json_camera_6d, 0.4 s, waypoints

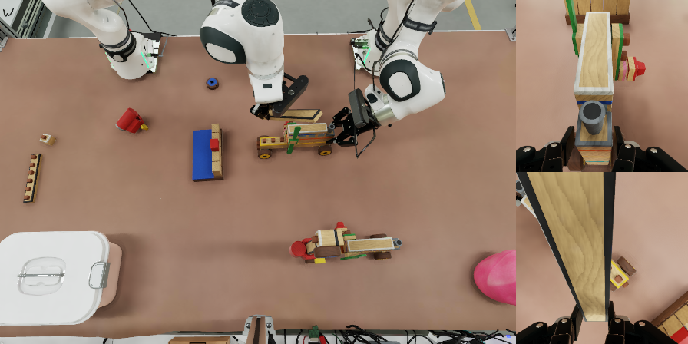R 36 -185 826, 9 32 94, -64 75 -19, 32. L 248 -127 940, -69 30 66, -5 -93 36, 46. Camera 933, -2 -35 -94
{"right": {"position": [0.036, -0.185, 0.826], "rotation": [0.764, 0.585, -0.272, -0.639, 0.746, -0.188], "gripper": 0.032}, "left": {"position": [0.248, -0.127, 0.940], "rotation": [-0.723, -0.215, -0.657, -0.053, -0.930, 0.363], "gripper": 0.046}}

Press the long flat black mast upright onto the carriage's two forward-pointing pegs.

{"right": {"position": [0.036, -0.185, 0.826], "rotation": [0.764, 0.585, -0.272, -0.638, 0.747, -0.188], "gripper": 0.000}, "left": {"position": [0.250, -0.130, 0.939], "rotation": [-0.723, -0.215, -0.657, -0.053, -0.930, 0.364], "gripper": 0.000}}
